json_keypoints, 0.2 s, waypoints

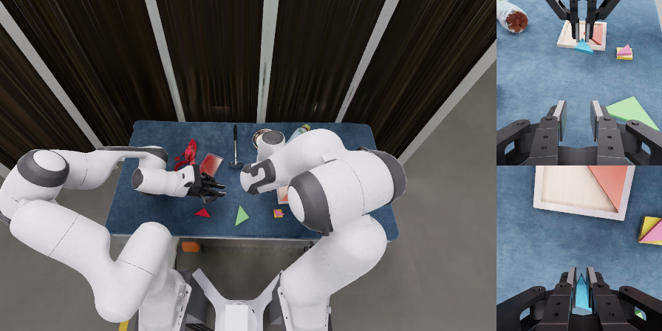R 385 -114 84, 0 1 -100, -98 -22 0, 10. L 352 65 107, 18 -80 -57, -98 -21 0, 24. Camera -169 -37 1127, 53 -1 -85, 1 -100 1
{"right": {"points": [385.2, -115.8, 204.3, 399.7, -111.1, 84.4, 370.5, -117.6, 84.3]}, "left": {"points": [331.1, 161.1, 176.1, 330.7, 60.5, 107.1, 373.6, 69.7, 107.3]}}

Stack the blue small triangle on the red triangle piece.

{"right": {"points": [377.5, -89.6, 208.5, 386.5, -88.2, 88.4, 366.5, -89.5, 88.5]}, "left": {"points": [332.1, 159.4, 178.0, 331.5, 58.8, 109.1, 374.3, 67.9, 109.3]}}
